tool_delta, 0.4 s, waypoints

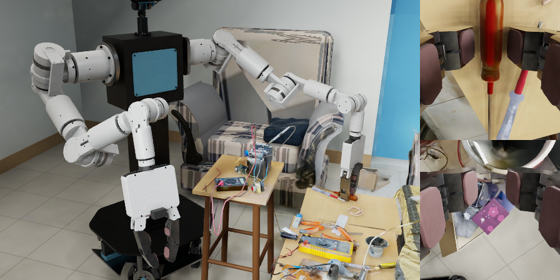R -143 800 1142, 13 97 -21, -86 0 -52, 43. L 625 945 1843, 0 100 0, -66 0 -75, 45. Base. Camera 956, 0 34 94, 100 0 0

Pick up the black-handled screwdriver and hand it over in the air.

R500499499500500500501 L494502458500500500499 B500500500
